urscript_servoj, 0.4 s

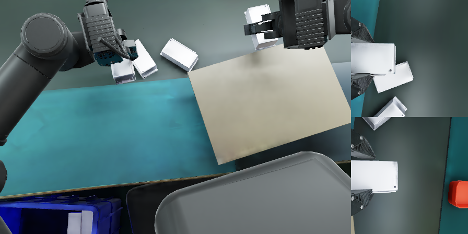R joints 74 -116 -56 -119 -134 18 -52, 462 -244 168, 43 1 -90, 2 -100 0, 52. L joints -58 37 -65 -92 140 40 84, 470 129 125, 18 0 -98, 4 -100 0, 52. Camera 148 47 867, 18 -4 -98, -21 -98 0
servoj([1.2927, -2.0209, -0.9767, -2.0832, -2.3325, 0.3086, -0.9012]) # right
rq_move(132) # right
servoj([-1.0082, 0.6457, -1.1315, -1.6045, 2.4476, 0.7017, 1.4736]) # left
rq_move(131) # left

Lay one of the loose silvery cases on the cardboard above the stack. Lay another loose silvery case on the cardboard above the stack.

servoj([1.2684, -1.8571, -0.9430, -2.1856, -2.2471, 0.3671, -0.8922]) # right
rq_move(165) # right
servoj([-0.9980, 0.5980, -1.2101, -1.7740, 2.4565, 0.4856, 1.5606]) # left
rq_move(165) # left
